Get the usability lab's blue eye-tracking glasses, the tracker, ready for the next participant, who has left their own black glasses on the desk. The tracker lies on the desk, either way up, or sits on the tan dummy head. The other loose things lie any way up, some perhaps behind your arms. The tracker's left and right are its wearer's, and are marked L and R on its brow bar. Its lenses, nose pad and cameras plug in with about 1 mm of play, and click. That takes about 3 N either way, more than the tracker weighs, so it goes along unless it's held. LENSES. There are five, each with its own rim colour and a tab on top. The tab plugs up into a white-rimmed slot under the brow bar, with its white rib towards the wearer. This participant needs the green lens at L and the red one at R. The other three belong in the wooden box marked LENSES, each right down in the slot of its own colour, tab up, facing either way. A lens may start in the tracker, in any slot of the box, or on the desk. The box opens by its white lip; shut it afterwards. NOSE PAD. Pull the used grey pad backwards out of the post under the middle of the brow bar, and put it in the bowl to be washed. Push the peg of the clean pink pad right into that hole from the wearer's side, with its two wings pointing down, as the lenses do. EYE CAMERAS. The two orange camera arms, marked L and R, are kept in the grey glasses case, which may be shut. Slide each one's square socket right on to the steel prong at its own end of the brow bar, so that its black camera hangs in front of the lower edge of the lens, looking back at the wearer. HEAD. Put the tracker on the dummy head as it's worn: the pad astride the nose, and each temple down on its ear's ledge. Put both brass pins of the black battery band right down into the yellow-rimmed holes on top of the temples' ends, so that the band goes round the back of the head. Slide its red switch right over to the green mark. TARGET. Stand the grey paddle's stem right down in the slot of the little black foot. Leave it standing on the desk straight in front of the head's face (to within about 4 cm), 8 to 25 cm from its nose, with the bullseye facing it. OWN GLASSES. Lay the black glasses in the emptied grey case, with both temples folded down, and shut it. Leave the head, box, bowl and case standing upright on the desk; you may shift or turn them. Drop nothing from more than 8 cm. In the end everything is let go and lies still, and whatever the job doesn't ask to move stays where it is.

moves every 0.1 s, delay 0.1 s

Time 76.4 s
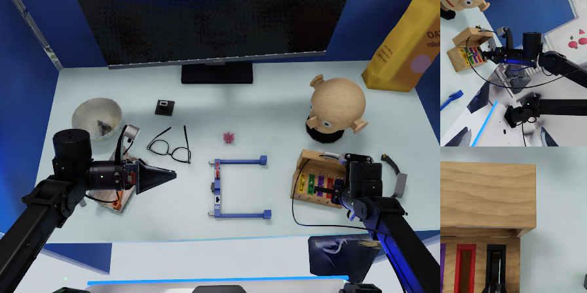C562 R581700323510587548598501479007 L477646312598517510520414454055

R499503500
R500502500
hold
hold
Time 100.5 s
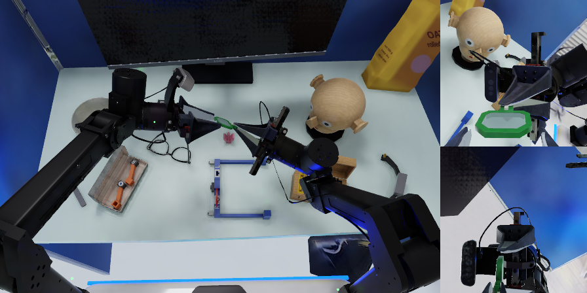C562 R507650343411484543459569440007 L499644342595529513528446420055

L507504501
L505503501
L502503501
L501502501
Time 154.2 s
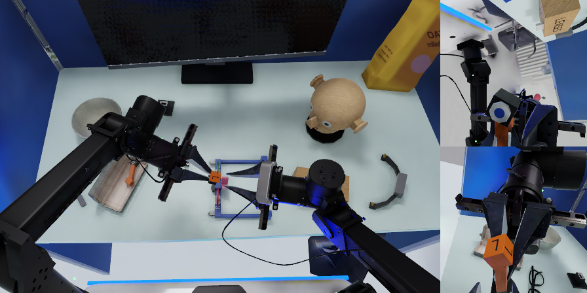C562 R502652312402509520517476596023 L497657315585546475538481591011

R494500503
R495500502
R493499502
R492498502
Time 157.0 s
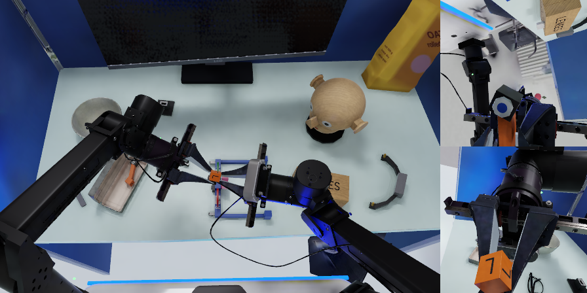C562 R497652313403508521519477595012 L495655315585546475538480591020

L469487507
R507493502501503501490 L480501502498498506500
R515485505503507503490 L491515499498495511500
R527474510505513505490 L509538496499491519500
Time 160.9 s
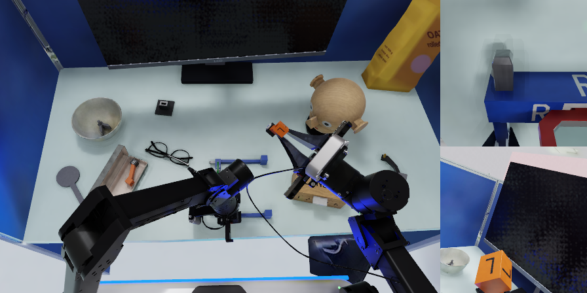C562 R526622324423484562563467570012 L510711310525597499500501600008

L497466502504504501493
L497466508510508501493
L491476513520518504493
L486484519528525506493
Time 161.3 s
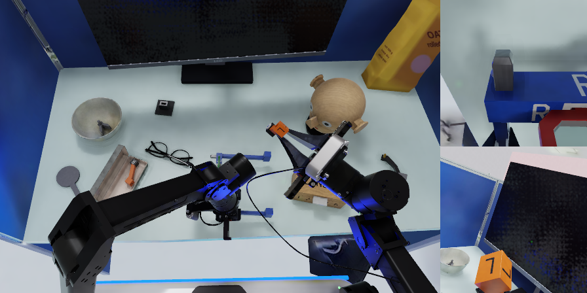C562 R526622324423484562563467570012 L509701310523597502507497600008

L484488523533529507493
L486487526535531507493
L488484527536531507493
L489483528537531507493
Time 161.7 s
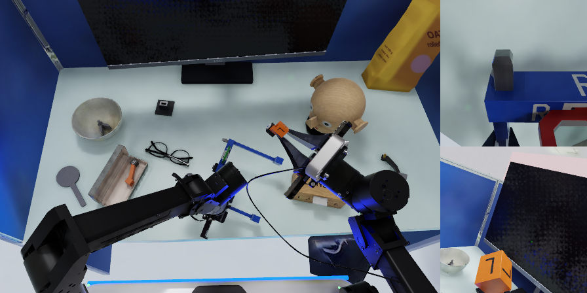C562 R526622324423484562563467570012 L502699314520594527544467584008

L489482528537531506493
L490480528537531506493
L491478529538531506493
L491476530539531505493
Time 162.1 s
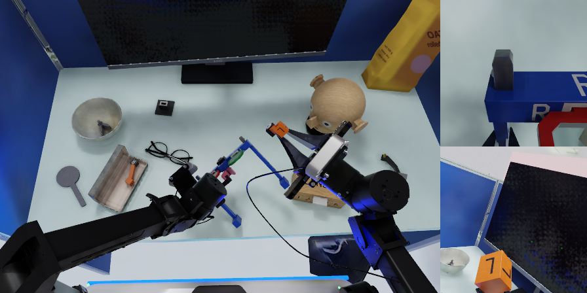C562 R526622324423484562563467570012 L497697320529581551575448541008

L491475528538531505493
L493473527538531505493
L494473525538532505493
L491474523538532506493
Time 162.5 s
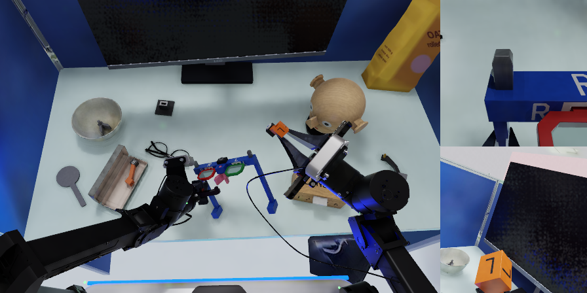C562 R526622324423484562563467570012 L491693327547560564584448486008

L489476521538532507493
L489478519538532507493
L491479516537532506493
L491480513535530506493
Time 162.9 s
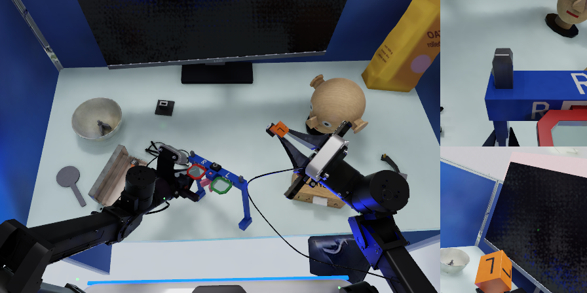C562 R526622324423484562563467570012 L485689334569540561572470438008

L494481510529524505493
L497482507524519503493
L501484504515512500493
L503488501509507499493
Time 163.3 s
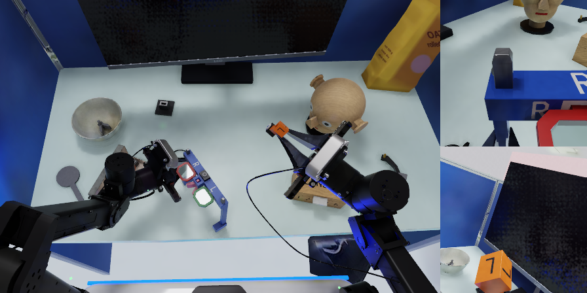C562 R526622324423484562563467570012 L482687337581529550554495416008

L502490501505503498493
L501491501504502498493
L502491501504501498493
L502491501503501498493
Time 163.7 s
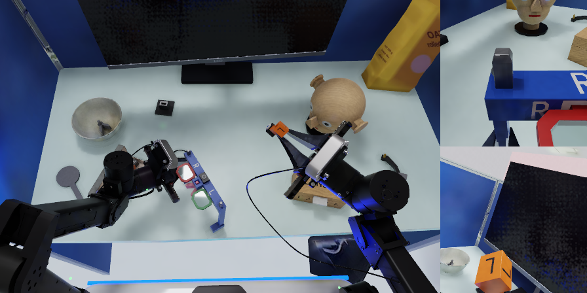C562 R526622324423484562563467570012 L482686337583528549551498414008

L501492501503501498493
L501495500
L501496501
hold
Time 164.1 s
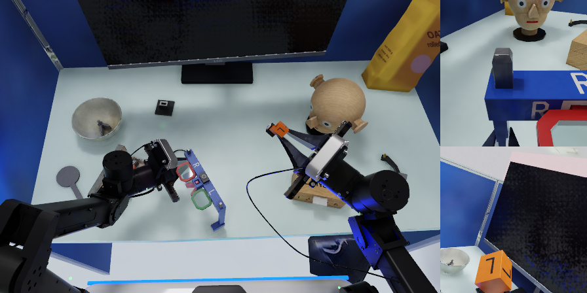C562 R526622324423484562563467570012 L482684337584525548550500413008

hold
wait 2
L500505500
L500511500
L500515500500500499493
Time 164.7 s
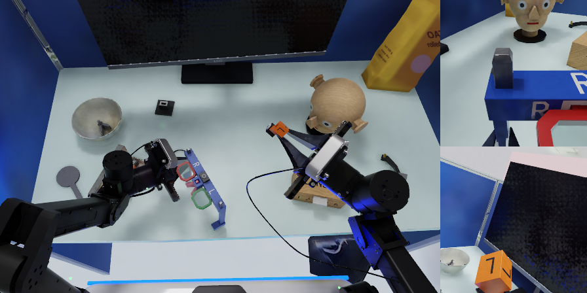C562 R526622324423484562563467570012 L483685338584525548550500413008

L500515500
R496505498491506504490 L500508499
R492509496484511508490 L500503499
R490516496474518512490 L500503499
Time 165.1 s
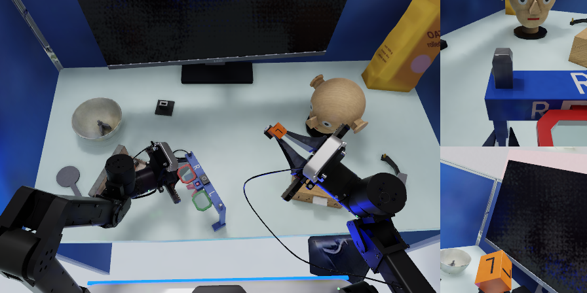C562 R525623323426485565566473570012 L483689338584523549550500413008

R490521498468523514490 L500503499
R491522498465526516490 L500503498
R493521497465527516490 L499503499
R493522495465527517490 L499503499
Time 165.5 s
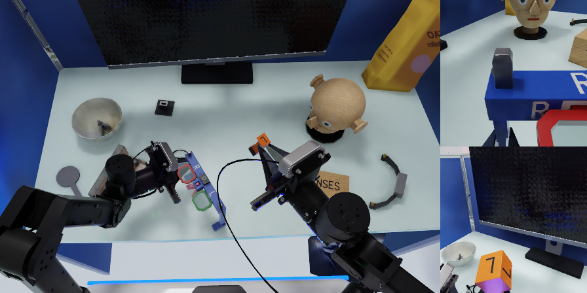C562 R518630320446504584584511553012 L483689338584523549550500413008

R492523494465527517490 L500502499
R491524492466527517490 L500502499
R491524491466526517490 L500502499
R492525489466526517490 L499502499
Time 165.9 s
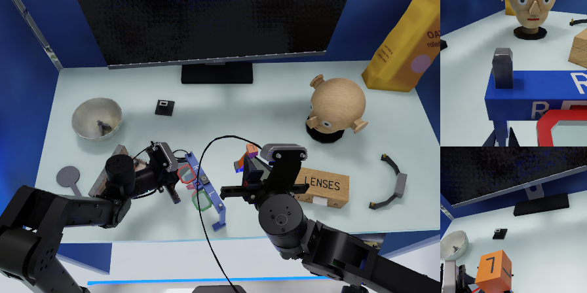C562 R513638317471535589589543512012 L483689338584523549550500413008

R492525488466526517490 L499502500
R491525487465526516490
R489525485464525516490
R489525484464525516490
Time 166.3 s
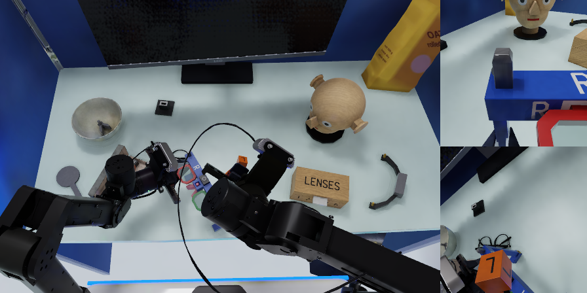C562 R507645314486567573575555464012 L483689338584523549550500413008

R489525484465525516490
R488524483465524516490
R486522482464524516490
R485521482464523515490
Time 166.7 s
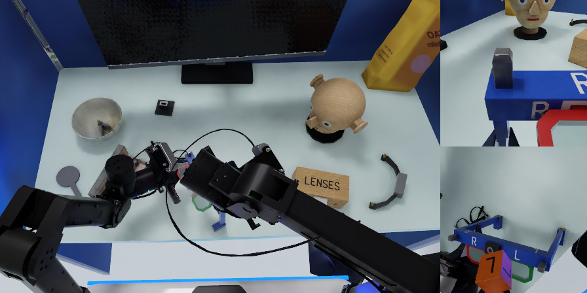C562 R502654309488590542546542422012 L483689338584523549550500413008

R485520482465523515490
R487517483470519513490
R488514486475516511490
R492515490484510507490
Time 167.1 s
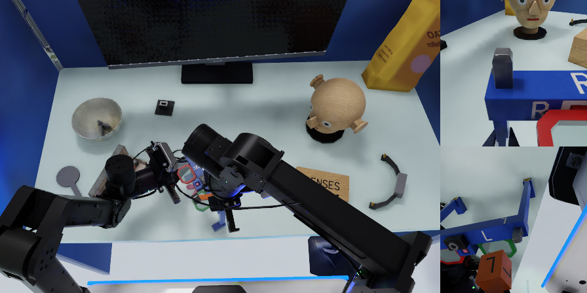C562 R496661305478597508516512402012 L483689338584523548550500413008

R496518493491505503490
R498511496496501501490
R499502498
R499499498
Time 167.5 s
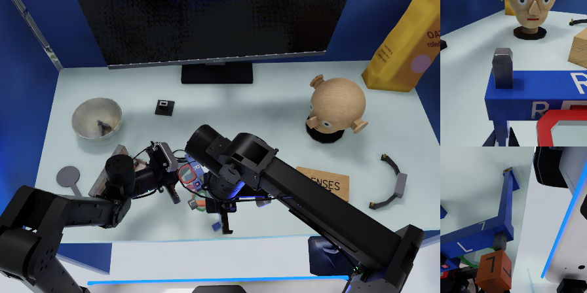C562 R495666303474597500508502400012 L483689338584523548550500413008

R500499497
R500499497
R500499497
R500499497
R501499498
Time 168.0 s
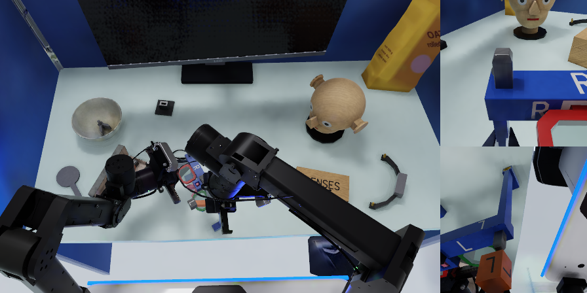C562 R495666303474597499508502400012 L483689338584523548550500413008

hold
hold
hold
hold
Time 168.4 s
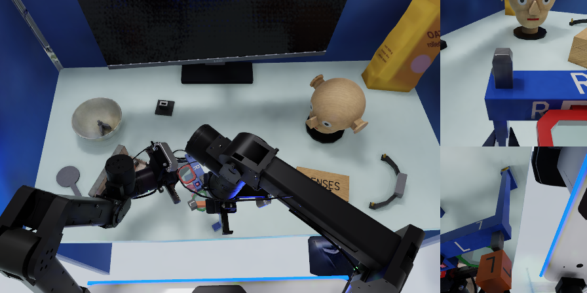C562 R495666303474597499508501400012 L483689338584523548550500413008

R501501500
R502502501
R502503501
R500502501
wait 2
